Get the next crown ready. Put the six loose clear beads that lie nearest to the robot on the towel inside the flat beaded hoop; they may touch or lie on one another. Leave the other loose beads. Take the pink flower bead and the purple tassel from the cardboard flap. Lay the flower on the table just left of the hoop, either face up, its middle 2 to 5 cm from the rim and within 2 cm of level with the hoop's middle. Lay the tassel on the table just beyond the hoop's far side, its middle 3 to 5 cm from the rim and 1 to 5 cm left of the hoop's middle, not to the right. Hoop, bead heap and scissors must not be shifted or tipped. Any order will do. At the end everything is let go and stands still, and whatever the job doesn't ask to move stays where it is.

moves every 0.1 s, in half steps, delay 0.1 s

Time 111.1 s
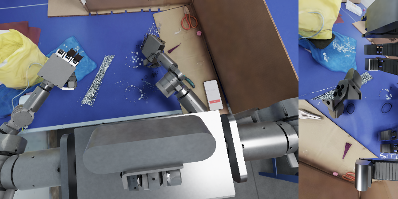C580 R512721351554584509524495403101e561685252 L412689320484597520514483597021e338658215

R494500499
R494500499
R494502499498498502500
R494502499
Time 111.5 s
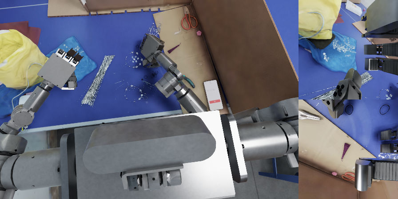C580 R511721351553584510524495403101e561685252 L412689320484597520514483597021e338658215

R496500500
R496500500
hold
hold
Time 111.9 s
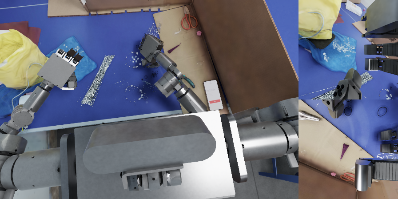C580 R511721351553584510525495403101e561685253 L412689320484597520514483597021e338658215

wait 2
R498478500
R498454500
R500446500
R500444500e501498522
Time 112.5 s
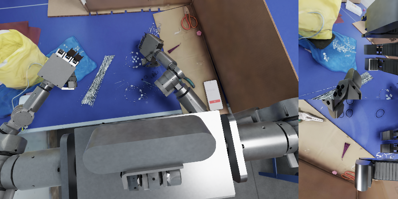C580 R511716350553584508525494403103e560684254 L412689320484597520514483597021e338658215

R500468500e506502519
R502492502
hold
hold
